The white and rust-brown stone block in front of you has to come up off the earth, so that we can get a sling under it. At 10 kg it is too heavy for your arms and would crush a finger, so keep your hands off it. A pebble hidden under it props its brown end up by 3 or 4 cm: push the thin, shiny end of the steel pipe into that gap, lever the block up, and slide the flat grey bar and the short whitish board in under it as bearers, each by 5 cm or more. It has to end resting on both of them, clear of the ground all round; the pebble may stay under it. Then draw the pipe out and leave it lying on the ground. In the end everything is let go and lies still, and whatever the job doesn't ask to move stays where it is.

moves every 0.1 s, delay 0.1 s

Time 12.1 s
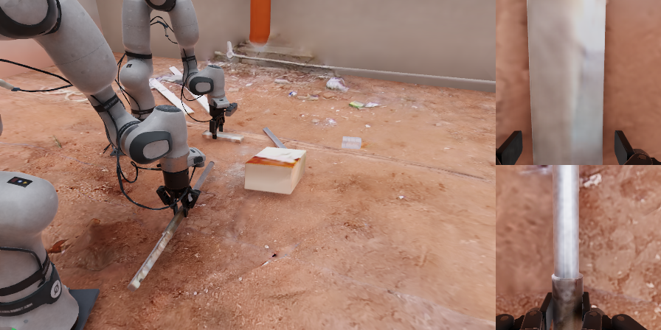C529 R444659448498600502598502480031e395505390 L459668620499600500471500404089e408503601

L501501500500500500460
L501499500500500500460
L499499499499499500460
L499499499499500500460
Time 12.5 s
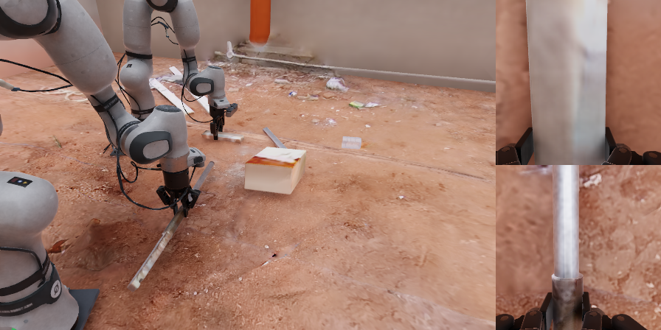C529 R444659448498600502598502480031e395505390 L459668621499600500472500404068e409504601

L499499500500500501460
L499499499500500501460
hold
hold
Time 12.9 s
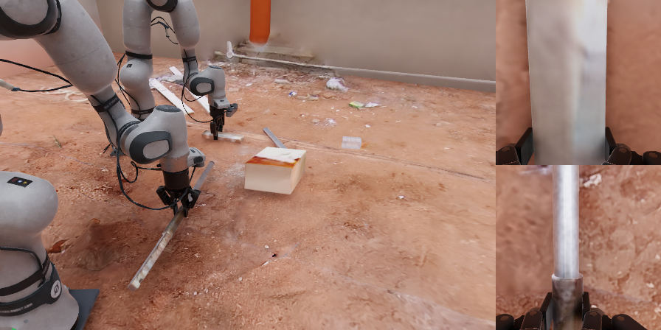C529 R444659448498600502598502480031e395505390 L459668620499600500471499404068e409504601

hold
hold
L501485500
L501470500
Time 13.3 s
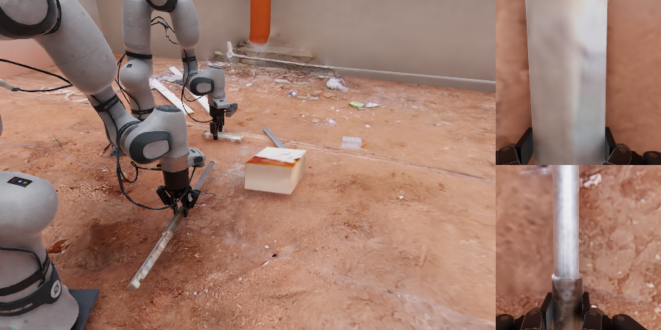C529 R444659448498600502598502480031e395505390 L459668620498600499471499404068e406503602

L500459500
L498462501
L499481502
L501495501
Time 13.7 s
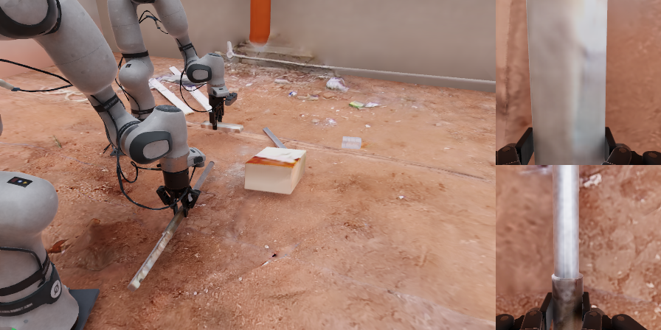C529 R444659448498600502598502480031e395505390 L459653620499600499471499404068e389498602

L501504501
L502502501
L502500501
L502500501
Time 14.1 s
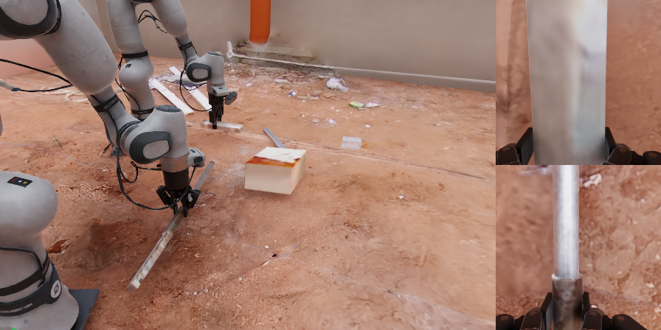C529 R444659448498600502598502480031e395505390 L458653620498600499471499404068e388498602

hold
hold
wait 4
R507498487500499500490 L503499485499499498490
R514497474499497500490 L506499471498499497490
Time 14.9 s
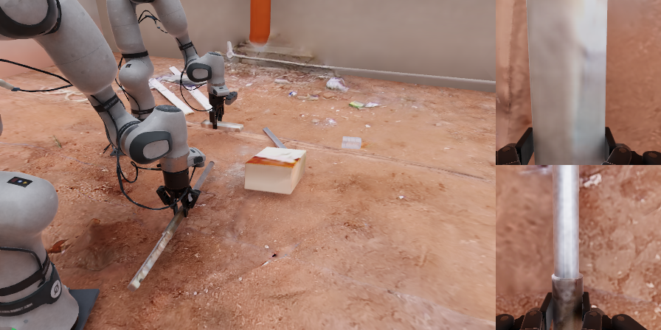C529 R444659447498600502598502481031e395505389 L459653620499600499472499404068e388498602

R519496465499497500490 L506498461497500497490
R512497477 L503498475
R510497481500497501490 L504498478499499497490
R512497477500496501490 L505498472498499497490
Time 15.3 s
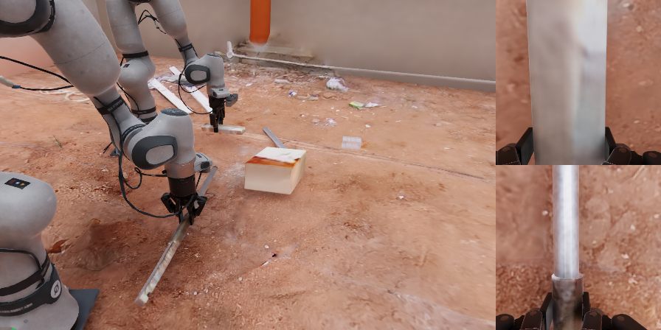C529 R450658436498600501599502484031e397503384 L461653608502600497472498404068e388498600

R518496466499497501490 L506498462497500496490
R512497476 L504498475
R509497481500498500490 L503498478499499498490
R512498478500497500490 L503498473498499498490
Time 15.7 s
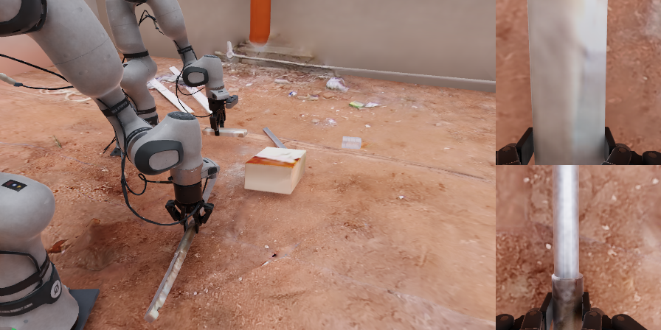C529 R456657426497600500599503487031e399502378 L464652597506600495472497404067e388498598

R518497466499497500490 L506498462497500496490
R513497476 L503499476498499497490
R510497481500497500490 L502500479499499498490
R512497478500496500490 L503499473498499498490
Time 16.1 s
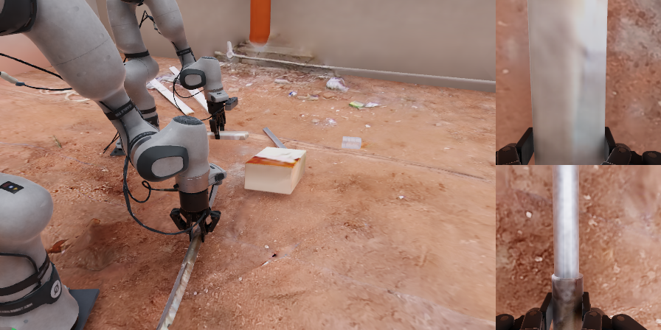C529 R462656415498600499600502491031e400501374 L465652585510599492473495404067e388498596

R519496466499497500490 L504499462497500497490
R513496476 L501500475
R511497482 L500500479499500498490
R514497480499501501490 L500498474498500498490
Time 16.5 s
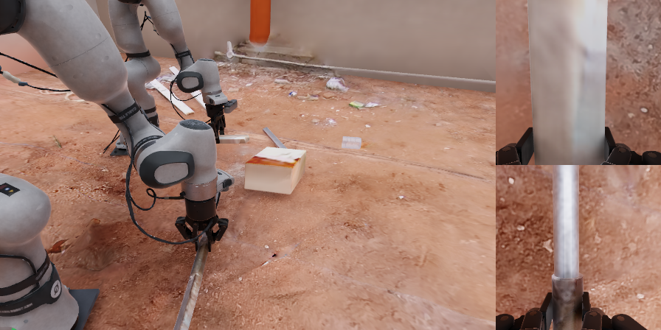C529 R467655405498600498600502494031e401501370 L466652573513599490472493404067e389498593

R522496468 L499499462497500498490
R516497477499501500490 L499500476
R513498483499504500490 L499500479499499498490
R514498482498507501490 L498499473498500498490
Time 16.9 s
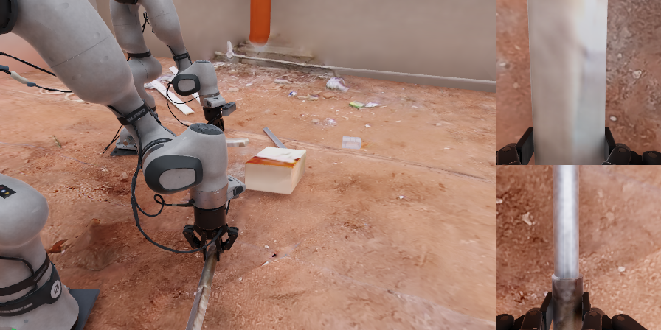C529 R474653395497600497600502491031e402501368 L466651562515598487472491404067e390498590

R523496472498508501490 L495499461498500497490
R516496481499504500490 L497500476
R510498488499503500490 L499499481499500498490
R510499489499505500490 L498499475498500499490
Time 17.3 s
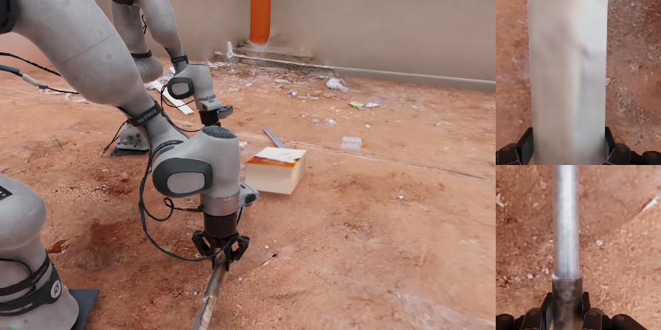C529 R480652386497600495598502482031e404502368 L464651550518597485472490404067e391499586

R518497480498507500490 L497499462497500498490
R513498486499504501490 L498501476
R507501499499502501490 L499500480499500498490
R507504508500503500490 L498498474498500498490
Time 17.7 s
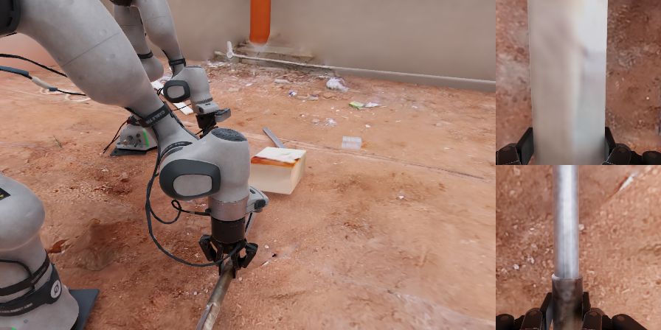C529 R485651381496600494597502474031e406502370 L463651538520596482471488405067e393500582

R511505507499504500490 L496498462497500498490
R509503504 L498501477
R504503507 L500500480499500498490
R501503510 L499498474499500497490
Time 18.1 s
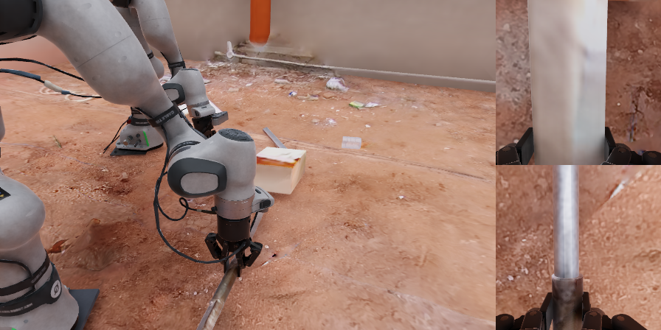C529 R488653383496600493596502471031e408504375 L462651527522595479471486405067e394501578

R502504513500501500490e506503505 L495499461498500497490
R503504508e505503503 L497501477
R503503509 L502500496
R503504513500501500490 L503498505
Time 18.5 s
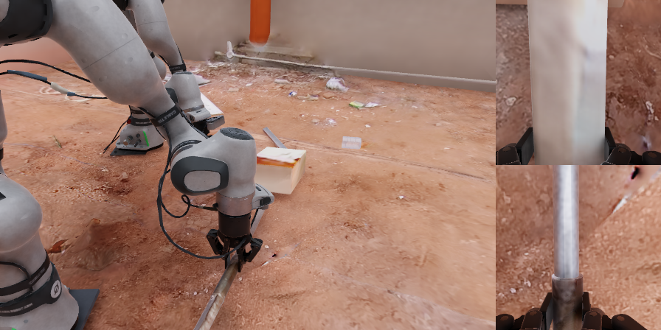C529 R488654388496600493595502470031e409505377 L460651515525594477470485406067e395502573

R503505521 L500498501
R504505522500502501490 L498499499
R504503522
R504502525500502501490
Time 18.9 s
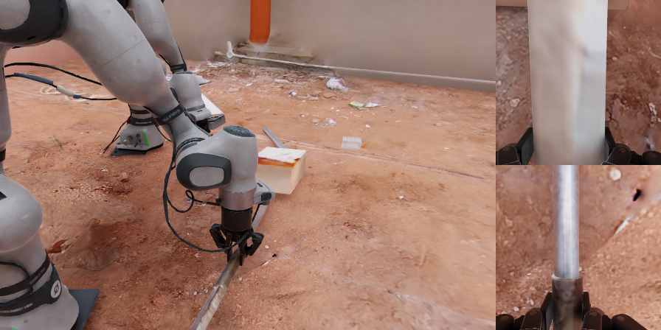C529 R489656395496600493595502468031e411507381 L461650516525594478471485406067e395502573

R504502528500502500490
R502503526
R502502514500501500490
R502501511
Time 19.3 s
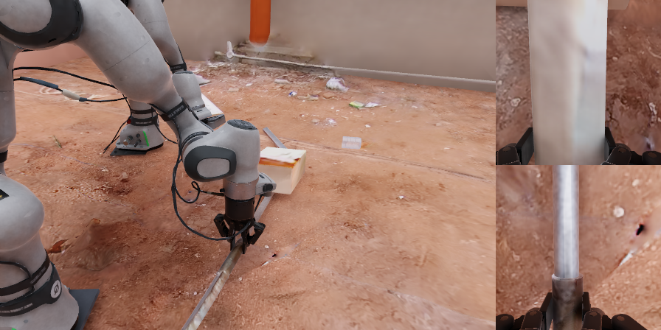C529 R491657406496600493594502466031e412509386 L461650516525594477470485406067e394502574

R502500511500502501490
R502501514
R501501509
R500501505
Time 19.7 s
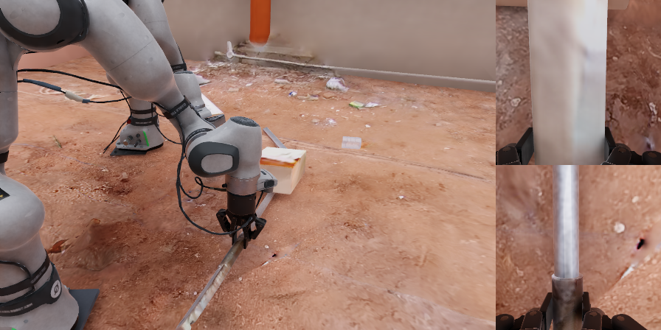C529 R492657411495600493593502464031e412510389 L461650516525594477470485406067e394502574

R500501505
R500501508
R500501508500501500490
R500501507
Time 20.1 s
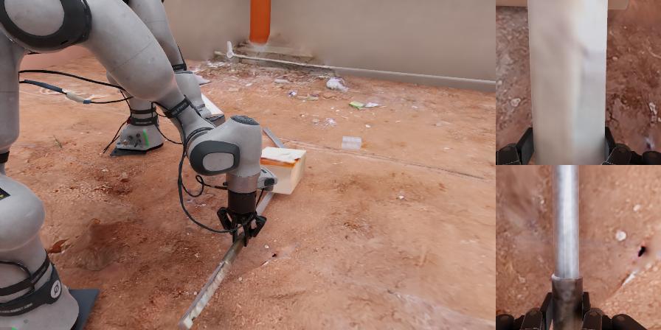C529 R492657413495600493593502464031e412510390 L461650516525594477470485406067e394502574

R501500506
R501501504
hold
hold
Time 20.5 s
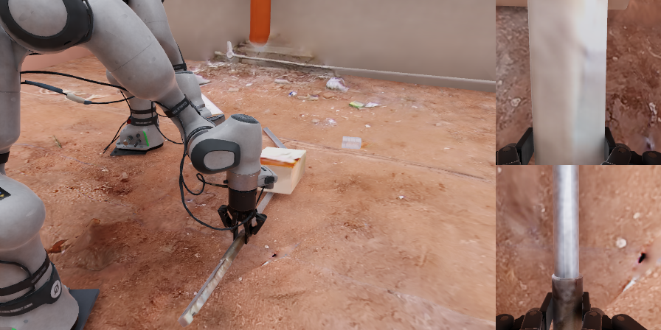C529 R492657415496600493593501463031e412511391 L461650516525594477470485406067e394502574

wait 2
R500493501498500502490
R501486502496500502490
R502480503494501502490
R500481502495500502490
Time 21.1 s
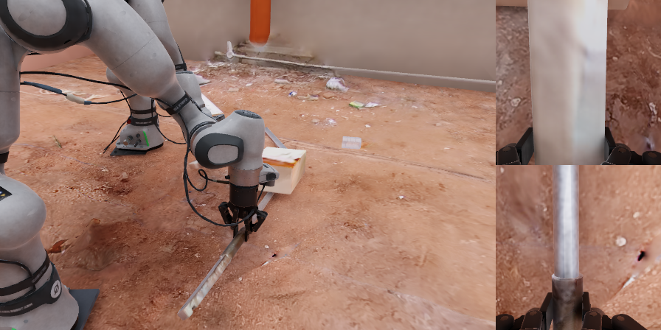C529 R493653416494599490593502463031e412511391 L461650516525594477470485406067e394502574

R499486501495500502490
R501488500496500501490
R501489501496500501490
R501489502497500501490
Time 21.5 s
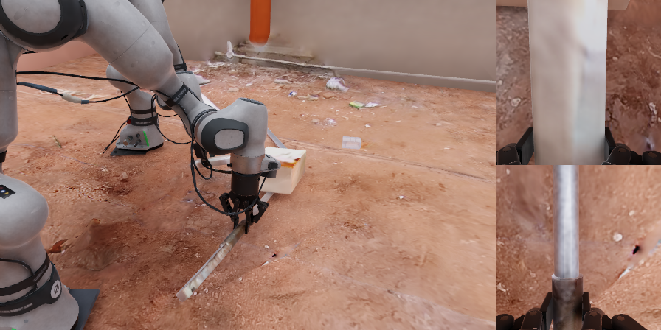C529 R493648416491598484593502463031e410510390 L461650516525594477470485406067e394502574

R501489502497500501490
R501489502497500501490
R502487503496500501490
R502485504496500501490
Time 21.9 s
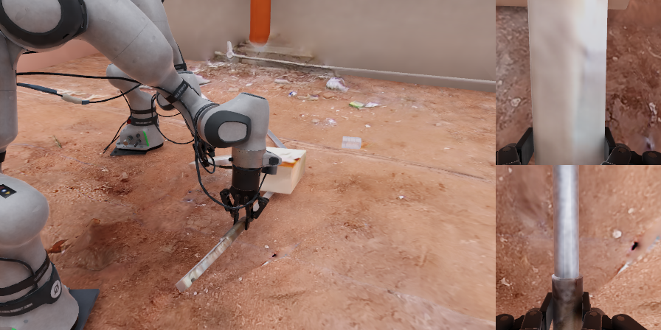C529 R493645417490597480593502463031e410510391 L461650516525594477470485406067e394502574

R503484504497500501490
R503484504497500501490
R504483505497500501490
R504482506496500501490
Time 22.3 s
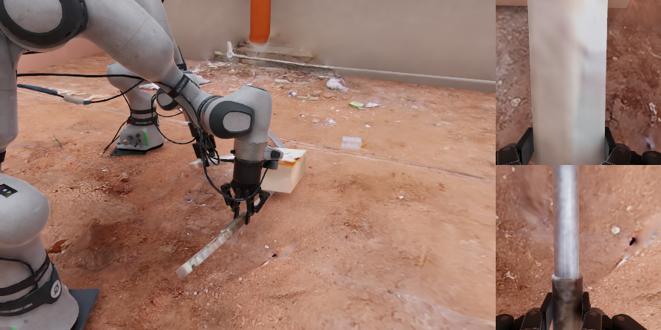C529 R493641418488596476593502462031e410510392 L461650516525594477470485406067e394502574

R504480508495500502490
R504478509494500502490
R505476511494500502490
R506475512494500502490
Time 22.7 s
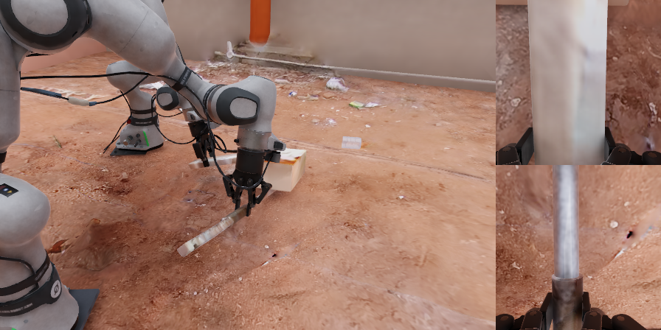C529 R494635419484594469592503462031e410512394 L461650516525594477470485406067e394502574

R506474513493500502490
R506474514493500502490
R506475515493500502490
R507476515494499502490
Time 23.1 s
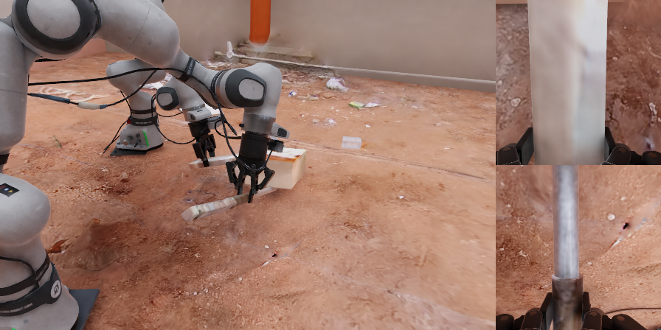C529 R495626423481589460592503462031e412515399 L461650516525594477470485406067e394502574

R507476516494499502490e510512511
R507477516494500502490
R507477517494500502490
R507477518493499502490
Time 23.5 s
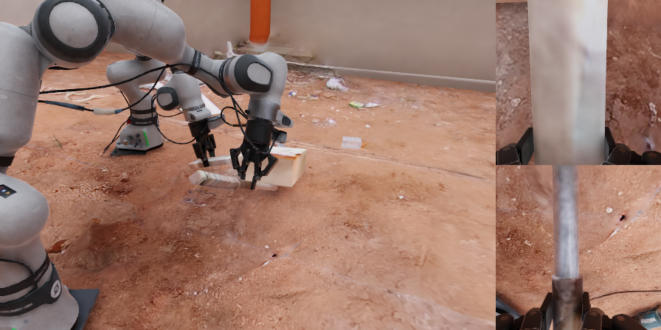C529 R497618427478585452592503462031e415520404 L461650516525594477470485406067e394502574

R506480517494499501490
R506483515495500501490
R504491510
R503495506
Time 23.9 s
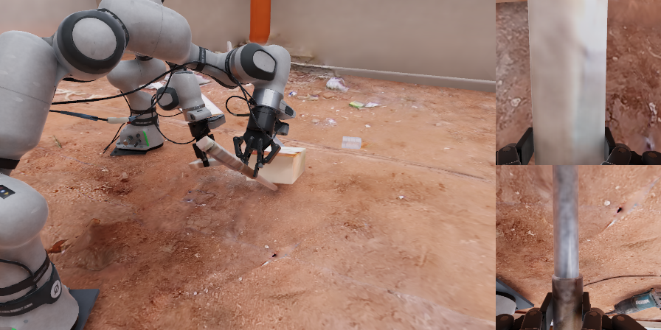C529 R499612432475579444592502461031e419527409 L461650516525594477470485406067e394502574

R502499504
R502499504
R502499504
R502499504
R502499504
R502499504
R502499504 L502513493503500505490
R502499504 L503526486507500511490
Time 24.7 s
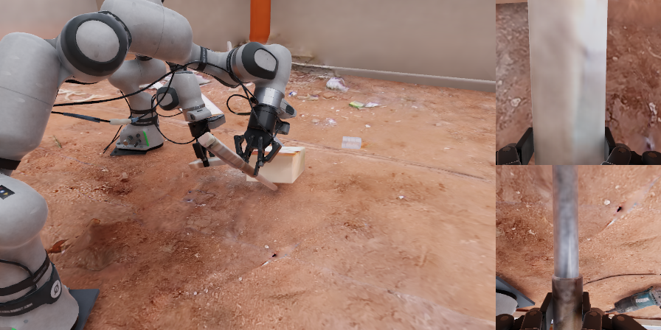C529 R499611432475579444592502461031e419528409 L460651516524595478471485406067e395503572

R502499504 L505527484507500510490
R502499504 L507524485507500509490
R502499504 L502525488507499510490
R502499504 L509523486507499509490
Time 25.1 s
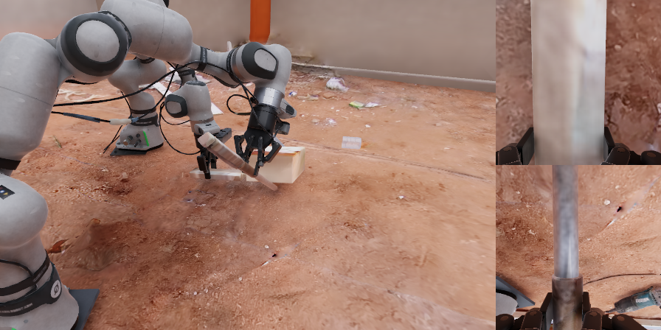C529 R499611432475579444592502461031e419528409 L461661510509599487473490404066e401508563

R502499504 L516518486504500505490
R502499504 L518508494502500501490
R502499504 L521502497
R502499504 L522500497499500492490
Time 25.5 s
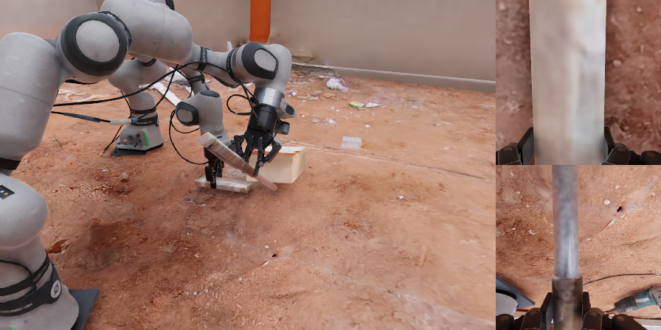C529 R499611432475579444592502461031e419528409 L468667505504600492474493404066e406514555

R502499504 L522501497497499486490
R502499504 L520501498497499484490
R502499504 L516501499498499487490
R502499504 L513499498499499492490
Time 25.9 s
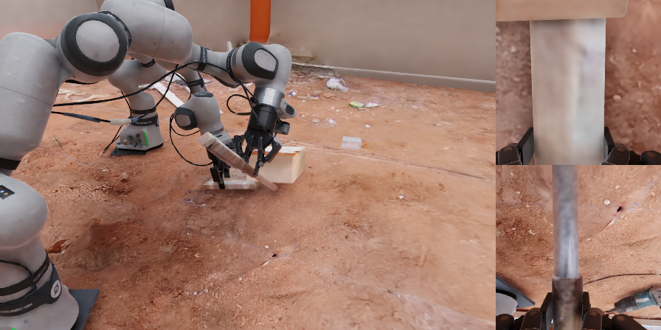C529 R499611432475579444592502461031e419528409 L477667504521597488473494404065e406516552

R502499504 L511500499499500495460
R502499504 L510500500499500496460
R502499504 L513500499499500495460
R502499504 L506502500
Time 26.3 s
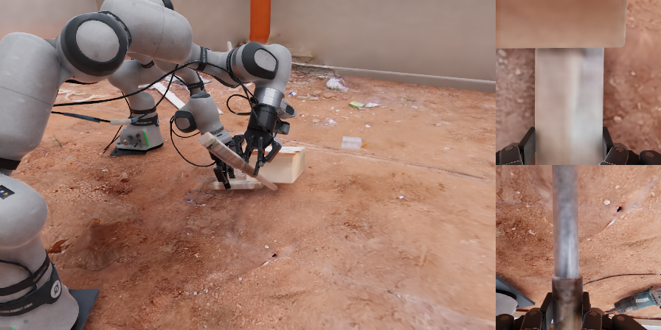C529 R499611432475579444592502461031e419528409 L481666503529594485473494404064e406518550

R502499504 L505501499500500498490
R502499504 L507500500500500497490
R502499504 L509501499500500496490
R502499504 L508502499500500497490
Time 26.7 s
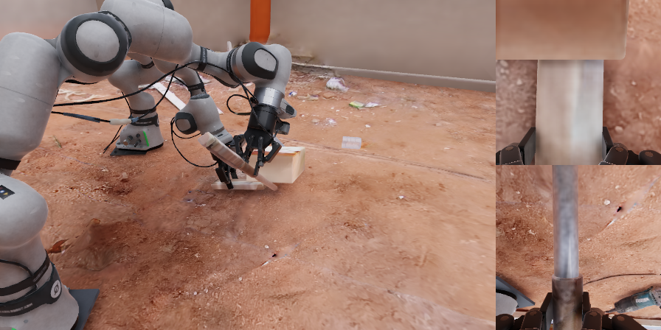C529 R499611432475579444592502461031e419528409 L484666502533593485473494404064e407519549

R502499504 L508501498499499497490
R502499504 L505500500
R502499504
R502499504 L499502501
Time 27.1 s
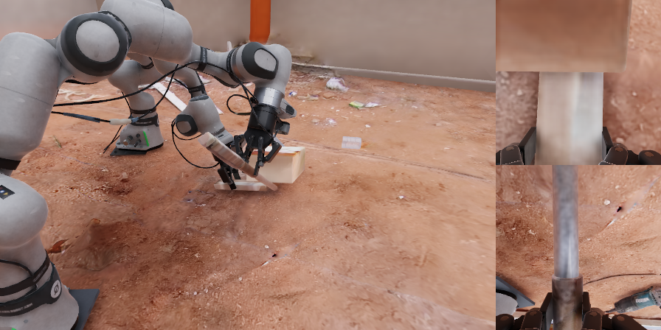C529 R499611432475579444592502461031e419528409 L486666502536592484473494404064e407520548

R502499504
R502499504
R502499504
R502499504
R502499504
R502499504
R502499504 L501501502
R502499504 L502503505
R502499504 L503503507
R502499504 L500500500
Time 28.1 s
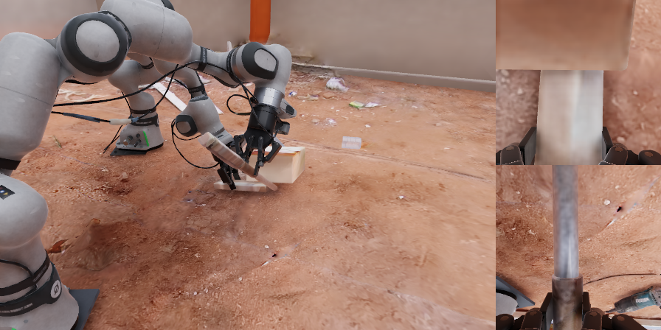C529 R499611432475579444592502461031e419528409 L486666502536592484473493404063e408520548

R502499504 L500500500500500500490
R502499504 L499500498
R502499504
R502499504
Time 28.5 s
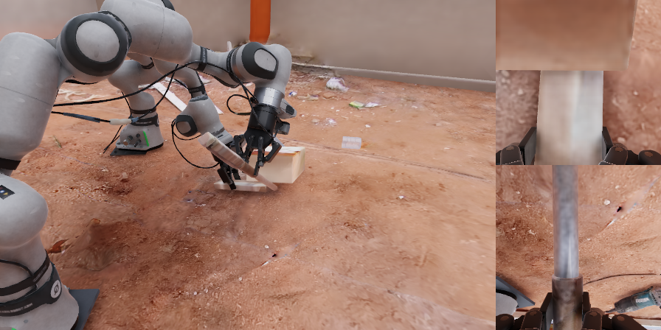C529 R499611432475579444592502461031e419528409 L486666502537592484473494404063e408520548

R502499504
R502499504 L500500502501500504490
R502499504 L500500503502500507490
R502499504 L501500506502500506490
R502499504 L502501508
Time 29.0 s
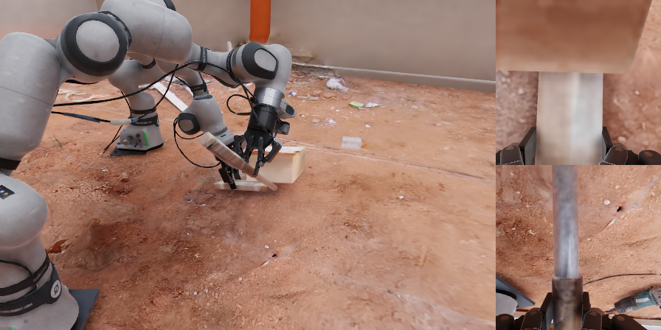C529 R499611432475579444592502461031e419528409 L487666503532594485474493404063e409520549

R502499504 L501502507
R502499504 L501501507
R502499504 L502502508
R502499504 L501502507
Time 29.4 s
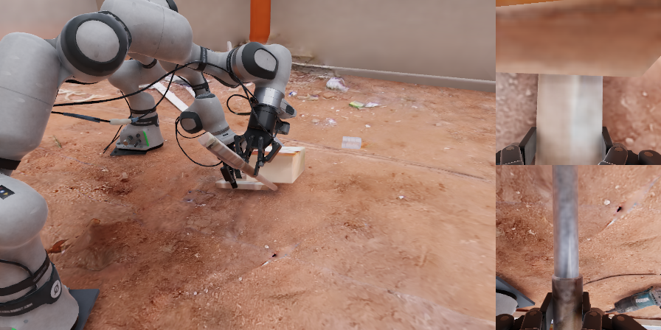C529 R499611432475579444592502461031e419528409 L488666505531594485473493404063e410519551

R502499504 L499502504
R502499504 L499502504
R502499504 L499502504
R502499504 L499502504
R502499504 L499502503
R502499504 L499502503
R502499504 L499502503
R502499504 L499501502500500499490
R502499504 L500500501499500498490
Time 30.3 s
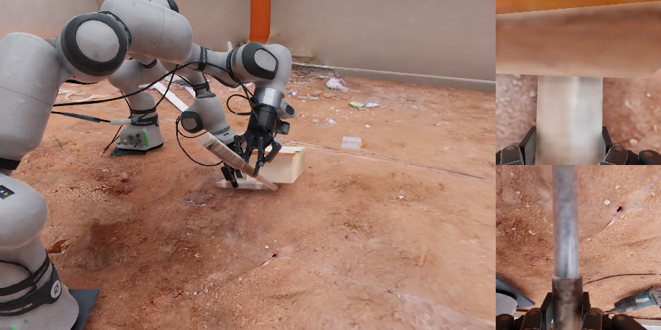C529 R499611432475579444592502461031e419528409 L488666505531594485473493404063e411519551

R502499504 L500500500499500498527
R502499504 L500500499500500499527
R502499504 L500500499500500500527
R502499504 L500499498500500500519
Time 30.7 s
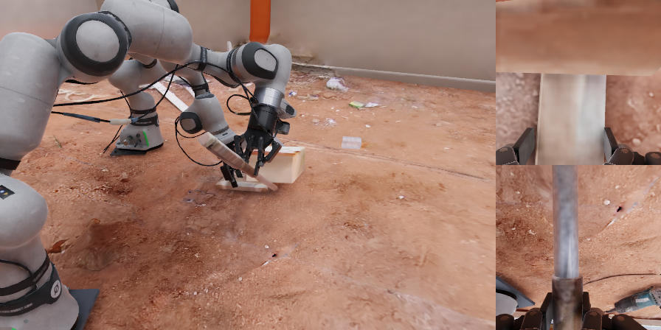C529 R499611432475579444592502461031e419528409 L488666506533593484473493404075e411519551

R502499504 L500498497500500500510
R502499504 L499499497
R502499504
R502499504
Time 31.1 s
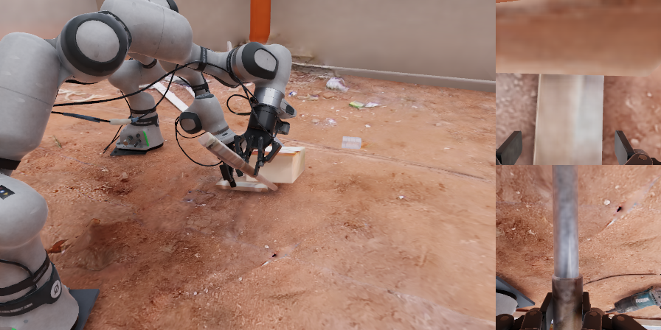C529 R499611432475579444592502461031e419528409 L488666506533593484473494404090e410519551

R502499504
R502499504
R502499504
R502499504
R502499504
R502499504
R502499504
R502499504
R502499504
R502499504
R502499504
R502499504
R502499504
R502499504 L494479507
R502499504 L488458513
R502499504 L492462525500502500500
R502499504 L504484532501503499500
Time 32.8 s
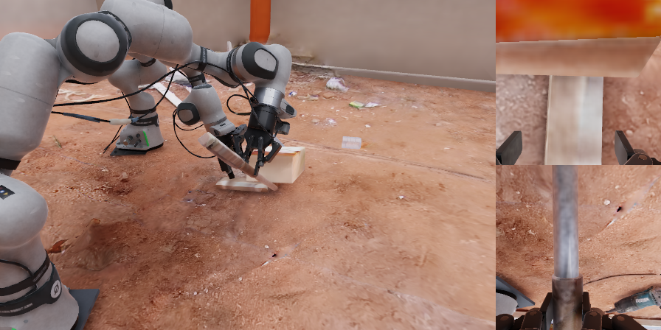C529 R499611432475579444592502461031e419528409 L486656509533593484473493404090e405513556

R502499504 L517499538502503498500
R502499504 L508498518501503499500
R502499504 L505495515500503499500
R502499504 L509498524501503499500
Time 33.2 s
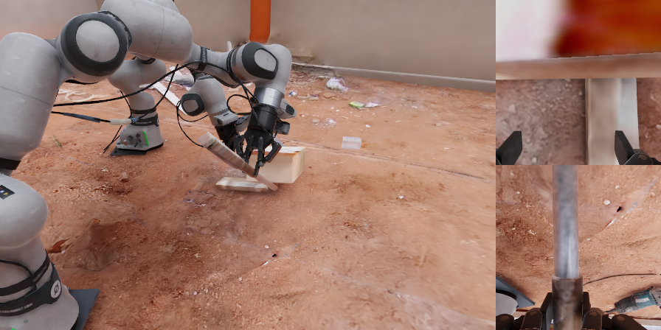C529 R499611432475579444592502461031e419528409 L490653520534593484469495405090e406509565

R502499504 L516497536501503498500
R502499504 L510496522
R502499504 L506497517500503499500
R502499504 L508498521501504499500
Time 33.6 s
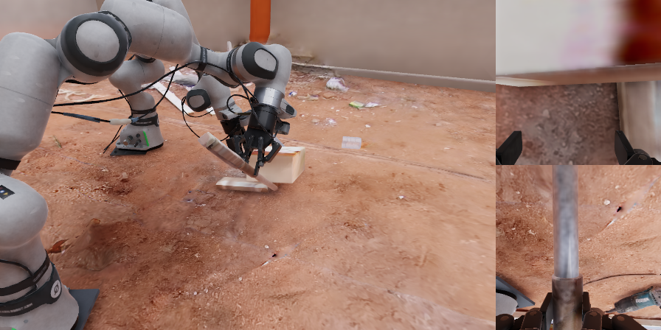C529 R499611432475579444592502461031e419528409 L494651531535592484465497406090e409507572

R502499504 L516496536502503498500
R502499504 L509496522
R502499504 L506498515500503499500
R502499504 L509497521500504499500
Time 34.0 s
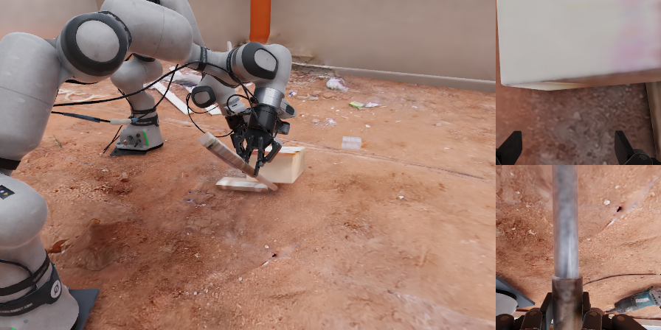C529 R499611432475579444592502461031e419528409 L499650542536592485461500408090e411507579

R502499504 L517495539501503499500
R502499504 L508497522
R502499504 L506498513500503499500
R502499504 L510497520501504498500
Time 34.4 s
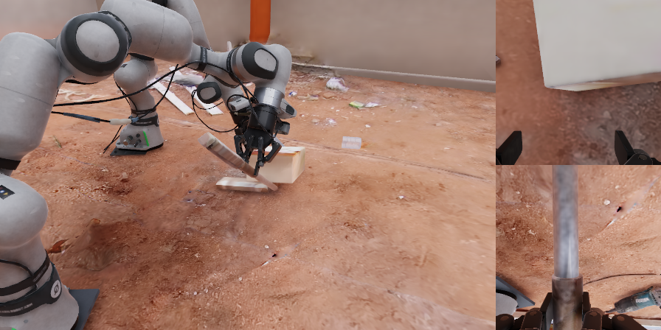C529 R499611432475579444592502461031e419528409 L503649552536592485458501409090e413506587

R502499504 L516496538501503498500
R502499504 L509498522
R502499504 L508498514500503500500
R502499504 L511498520501504499500
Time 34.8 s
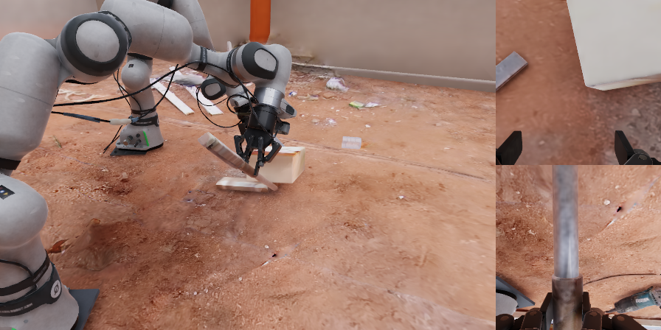C529 R499611432475579444592502461031e419528409 L508648563537591484454503411090e414506595

R502499504 L516497535501504499500
R502499504 L510499522
R502499504 L509498515500503499473
R502499504 L512496520501504498473
